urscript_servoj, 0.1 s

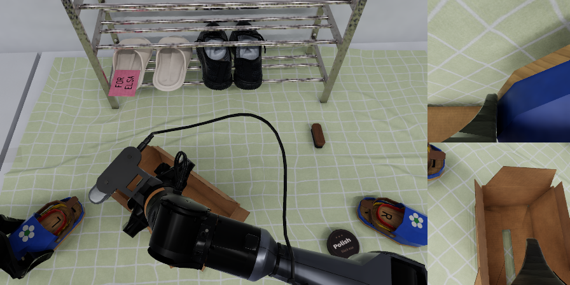R joints 73 116 -118 -32 69 25, 256 150 256, 59 28 -76, 69 -67 29, 40. L joints 60 95 -46 -41 65 -50, 222 433 67, 43 -44 -78, 71 70 -1, 86. Camera 6 50 777, 54 -2 -84, -3 -100 0
servoj([1.2669, 2.0160, -2.0667, -0.5544, 1.1996, 0.4385]) # right
rq_move(153) # right
servoj([1.0466, 1.6595, -0.8115, -0.7131, 1.1394, -0.8655]) # left
rq_move(34) # left

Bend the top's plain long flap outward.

servoj([1.1944, 1.9234, -1.9421, -0.5628, 1.1389, 0.3455]) # right
rq_move(138) # left
